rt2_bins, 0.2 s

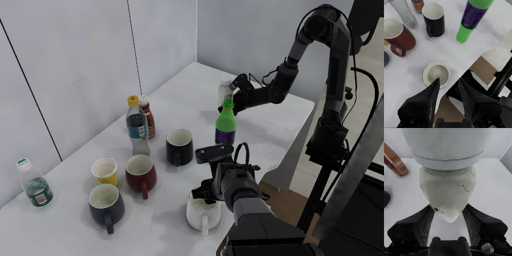R 351 -289 67, 82 4 -58, 4 -100 -1, 58. L 156 102 137, 32 -41 -86, -69 -72 8, 41. Camera -41 519 754, 41 -62 -67, -83 -56 0

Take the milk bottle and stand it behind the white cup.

0 128 128 128 128 128 128 138 128 128 128 128 128 128 149
